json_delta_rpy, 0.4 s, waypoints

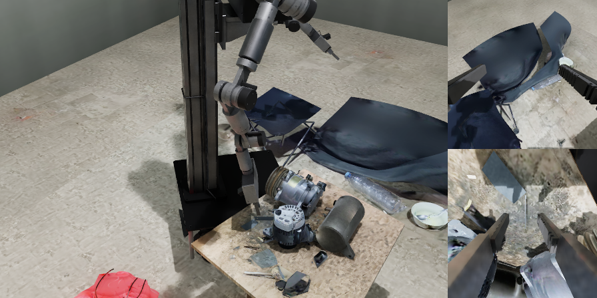R 5 -403 61, 24 -7 -97, 23 97 -1, 36. L 585 399 285, 73 2 -68, 1 -100 -3, 92. Base. Camera -391 -1744 1281, 16 81 -56, 98 -19 0

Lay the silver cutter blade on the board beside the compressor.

{"right": {"position": {"x": 3.4, "y": -1.7, "z": -23.7}}, "left": {"position": {"x": 0.2, "y": -0.8, "z": 0.2}}}
